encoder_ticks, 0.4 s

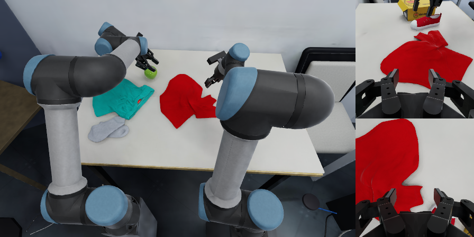R joints -188 -70 111 -146 -75 -42, 620 -141 138, 29 22 -93, 58 -81 -1, 64. L joints -182 -46 72 -103 -141 104, 708 166 166, -17 -78 -61, -98 18 3, 51. Camera -125 20 953, 54 1 -84, 3 -100 0
-96,1250,3317,382,1195,1574,64,-24,1519,2865,881,441,3229,51

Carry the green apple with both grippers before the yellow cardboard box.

-27,1397,3095,502,1354,1338,39,44,1574,2785,889,470,3197,33
